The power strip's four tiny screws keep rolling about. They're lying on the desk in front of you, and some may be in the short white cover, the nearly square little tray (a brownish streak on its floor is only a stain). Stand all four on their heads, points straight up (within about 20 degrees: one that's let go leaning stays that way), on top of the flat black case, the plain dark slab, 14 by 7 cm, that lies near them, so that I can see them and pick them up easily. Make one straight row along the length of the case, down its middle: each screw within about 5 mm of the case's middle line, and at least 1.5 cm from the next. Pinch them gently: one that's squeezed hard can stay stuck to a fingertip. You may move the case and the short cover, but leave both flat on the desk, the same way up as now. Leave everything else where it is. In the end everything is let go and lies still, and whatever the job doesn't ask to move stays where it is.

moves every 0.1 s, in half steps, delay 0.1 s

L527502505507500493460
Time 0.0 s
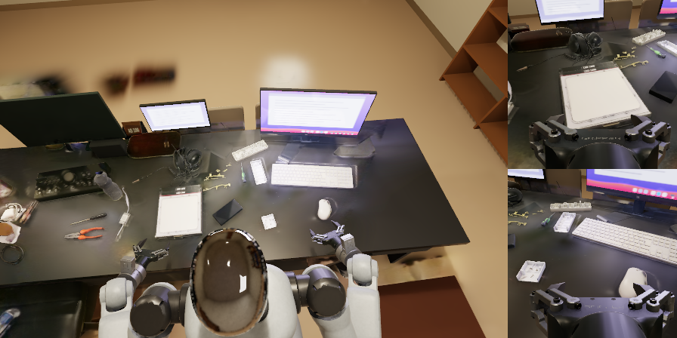C557 R568783359471557577594501535102e572745213 L393784344511559580599502484102e409737195

L556502509514502485460
L589510511516502477460e524488486
L608516514517504471460e516488489
L617526508509506472460
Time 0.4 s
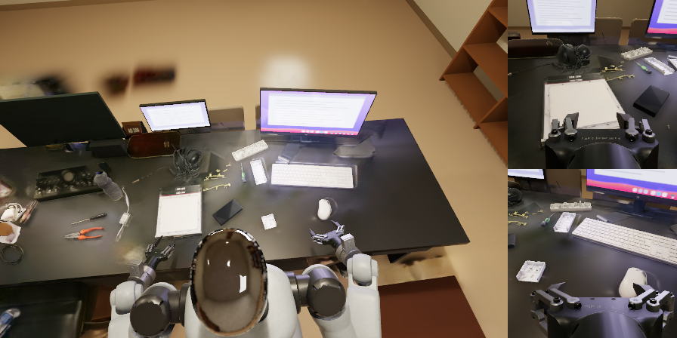C557 R568783359471557577594501535102e572745213 L406784347519548585598492483055e413737194

L611530509502506475468
L612530515495508483483e478516516
L610536516488508490493e459522523
L610540514482510501500
